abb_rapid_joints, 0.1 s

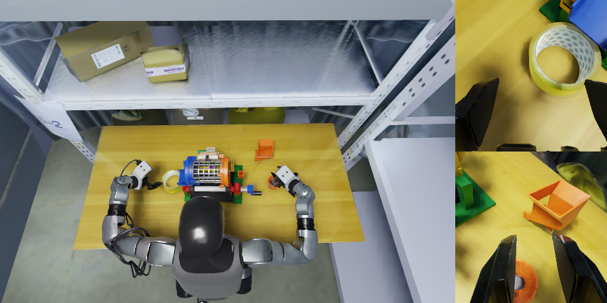R joints -15 -59 -14 -2 26 19 50, 331 -259 154, 74 46 -49, 63 -72 28, 28. L joints -33 74 -11 12 -37 31 -58, 319 250 104, 47 -53 -70, -73 -68 2, 74. Camera -82 -38 1116, 46 -2 -89, 0 -100 2
T_ROB_R: MoveAbsJ [-14.9,-59.0,-13.6,-1.7,25.7,18.7,50.0], vmax, fine, tool0;
T_ROB_R: g_MoveTo 28.5;
T_ROB_L: MoveAbsJ [-32.7,74.2,-11.4,12.2,-36.9,31.5,-57.9], vmax, fine, tool0;
T_ROB_L: g_MoveTo 74.3;

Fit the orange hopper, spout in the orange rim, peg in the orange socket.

T_ROB_R: MoveAbsJ [-22.7,-59.7,-4.3,4.0,16.4,11.2,50.6], vmax, fine, tool0;
T_ROB_R: g_MoveTo 27.9;
T_ROB_L: MoveAbsJ [-32.5,76.6,-9.7,20.6,-35.5,19.2,-69.8], vmax, fine, tool0;
T_ROB_L: g_MoveTo 80.3;
